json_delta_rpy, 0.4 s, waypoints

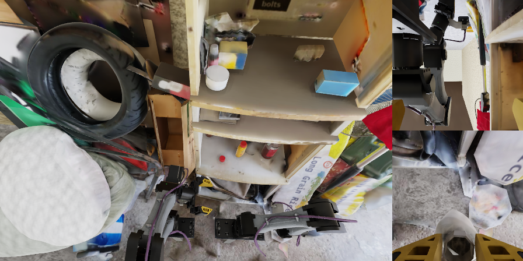R 79 -366 327, 43 -12 -89, -6 -99 11, 24. L 107 -17 607, -2 -92 -40, 100 -3 1, 92. Camera -120 21 1482, 54 3 -84, 3 -100 -1

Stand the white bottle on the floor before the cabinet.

{"right": {"position": {"x": 21.6, "y": 99.7, "z": -123.9}, "rotation": {"roll": 2.5, "pitch": -3.5, "yaw": 20.2}, "grip": 0.00}, "left": {"grip": 1.00}}
